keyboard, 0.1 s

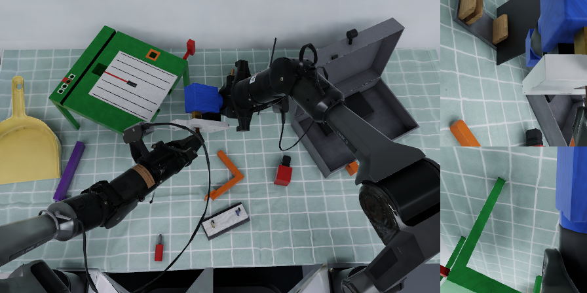R 31 687 379, -49 84 23, 3 28 -96, 38. L -29 662 279, 65 35 67, 59 -79 -17, 2. Camera 847, 3 93 37, 100 -3 0

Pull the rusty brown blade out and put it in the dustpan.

R> x38 L> d1 f1 s4 x2
